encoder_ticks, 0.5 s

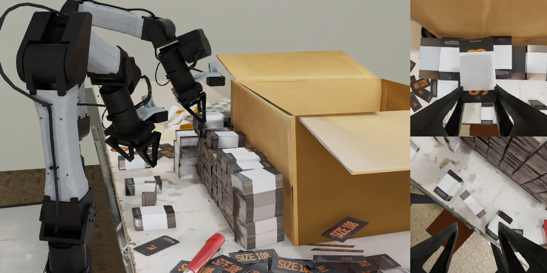R joints 66 84 62 -46 11 26, 164 -19 135, 32 26 -91, 62 -78 -1, 69. L joints -30 92 81 -57 -13 -29, 340 156 185, 43 1 -90, 2 -100 0, 46. Camera 34 -1218 508, 22 94 -26, 97 -23 0
2801,3003,2758,1521,2171,2339,69,1705,3093,2967,1403,1902,1721,46

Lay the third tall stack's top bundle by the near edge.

2801,3005,2759,1521,2172,2339,70,1706,3092,3003,1353,1908,1720,27
